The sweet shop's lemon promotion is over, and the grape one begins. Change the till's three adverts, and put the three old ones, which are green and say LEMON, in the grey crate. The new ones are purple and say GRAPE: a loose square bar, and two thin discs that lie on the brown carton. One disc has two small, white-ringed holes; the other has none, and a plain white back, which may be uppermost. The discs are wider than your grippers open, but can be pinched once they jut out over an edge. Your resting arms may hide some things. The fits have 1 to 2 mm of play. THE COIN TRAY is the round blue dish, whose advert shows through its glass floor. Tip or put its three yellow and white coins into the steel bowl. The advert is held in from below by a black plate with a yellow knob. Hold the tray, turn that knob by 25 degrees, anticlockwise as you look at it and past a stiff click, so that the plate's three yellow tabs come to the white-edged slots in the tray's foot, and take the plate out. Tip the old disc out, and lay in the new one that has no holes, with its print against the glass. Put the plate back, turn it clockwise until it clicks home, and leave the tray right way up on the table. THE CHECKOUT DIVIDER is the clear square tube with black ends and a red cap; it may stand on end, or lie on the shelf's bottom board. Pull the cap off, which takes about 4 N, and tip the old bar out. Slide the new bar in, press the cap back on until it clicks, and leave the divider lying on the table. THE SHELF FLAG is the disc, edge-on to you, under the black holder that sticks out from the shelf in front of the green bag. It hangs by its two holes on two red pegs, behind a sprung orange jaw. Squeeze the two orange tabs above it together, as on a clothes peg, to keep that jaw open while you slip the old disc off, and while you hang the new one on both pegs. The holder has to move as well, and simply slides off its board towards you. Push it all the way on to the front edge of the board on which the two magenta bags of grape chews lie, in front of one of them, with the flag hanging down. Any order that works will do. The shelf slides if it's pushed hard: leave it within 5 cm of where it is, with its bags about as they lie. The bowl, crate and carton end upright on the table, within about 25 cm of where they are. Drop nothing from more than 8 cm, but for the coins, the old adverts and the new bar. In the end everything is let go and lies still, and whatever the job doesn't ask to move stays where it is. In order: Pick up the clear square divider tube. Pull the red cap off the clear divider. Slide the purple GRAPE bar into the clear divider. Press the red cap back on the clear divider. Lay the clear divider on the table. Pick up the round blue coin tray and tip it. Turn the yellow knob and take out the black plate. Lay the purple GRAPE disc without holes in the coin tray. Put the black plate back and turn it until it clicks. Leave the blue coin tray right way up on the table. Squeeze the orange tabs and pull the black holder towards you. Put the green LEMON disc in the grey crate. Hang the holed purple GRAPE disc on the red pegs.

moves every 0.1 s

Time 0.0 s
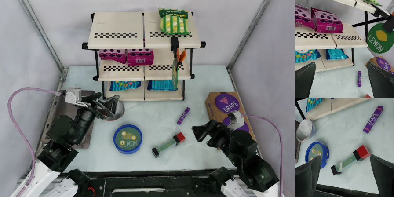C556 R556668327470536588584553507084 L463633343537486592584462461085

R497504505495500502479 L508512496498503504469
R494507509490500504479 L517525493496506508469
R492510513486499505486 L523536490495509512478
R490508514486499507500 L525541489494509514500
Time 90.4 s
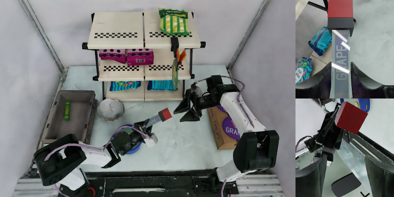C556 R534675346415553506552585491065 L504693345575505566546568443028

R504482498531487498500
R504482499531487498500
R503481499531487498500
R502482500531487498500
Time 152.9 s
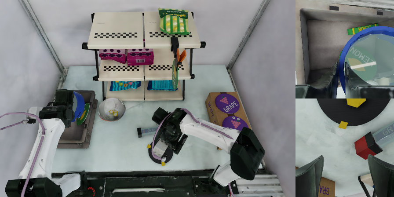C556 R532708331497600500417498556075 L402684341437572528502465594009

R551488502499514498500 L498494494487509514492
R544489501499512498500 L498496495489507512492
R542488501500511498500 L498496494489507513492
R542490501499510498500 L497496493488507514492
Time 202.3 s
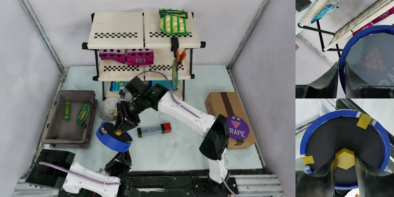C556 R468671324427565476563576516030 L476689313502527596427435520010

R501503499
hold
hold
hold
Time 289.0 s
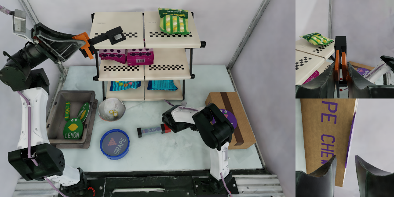C556 R581704354586522546517403514031 L450584358585464537537492407017

R516496508504499501500
R512496506504499500500
R511496506503499500500
R510496506503499499500
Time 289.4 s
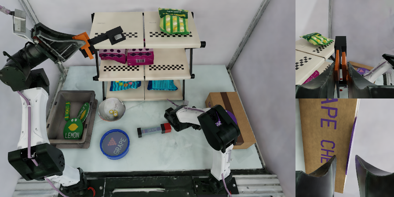C556 R583705356585523547519403514031 L450584358585464537537492407017

R513495505503500499500
R514494505504500499500
R513494504504500499500
R510493503504500500500
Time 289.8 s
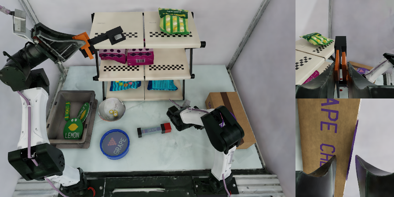C556 R586706357585524547518403516031 L450584358585464537537492407017

R506492503504500500500
R505492501504500499500
R506493499504501499500
R506493499504501499468
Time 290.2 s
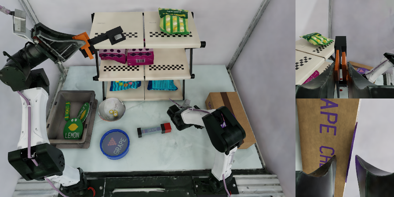C556 R586706358585523547518403515025 L450584358585464537537492407017

R506493498504501499468
R504495499503501499480
R501509498499501505500
R500513498497501504500
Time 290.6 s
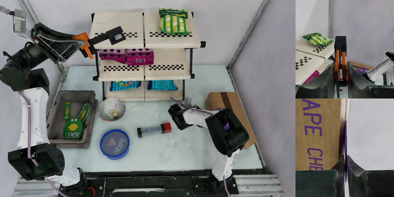C556 R587701359586517548514401509003 L450584358585464537537492407017

R500513498497501505500
R500512498497501504497
R500512498497501504497
R500511498497500504497
R499511498497500504497
R499511498497500504497
R499510499498500504497
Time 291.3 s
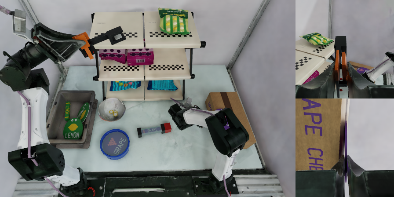C556 R588701358586517548514401510003 L450584358585464537537492407017

R499510499498500504497
R499509499498500504497
R499509499498500504497
R499508499498501504497
R499508500499500504497
R499508500499501504497
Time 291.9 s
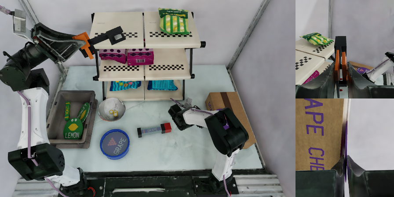C556 R588702358586517548513401511003 L450584358585464537537492407017

R499507500499501504497
R499507500499501504497
R499506500499501504497
R499506500500501504497
R499506500500500504497
R499506500500501504497
R499505500500501504497
R499505500500500504497
R499505500500500504497
R499505500500501504497
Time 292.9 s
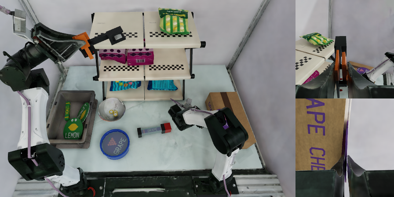C556 R588702358586517548513402511003 L450584358585464537537492407017

R499505500500501504497
R499505500500500504496
R499504500500500504496
R499504500499500504496
R499504500499500504496
R499504500499500504496
R499504500499500504496
R499504500499500503496
R499504500499500503496
R494490500500500505496
R489477500500499506496
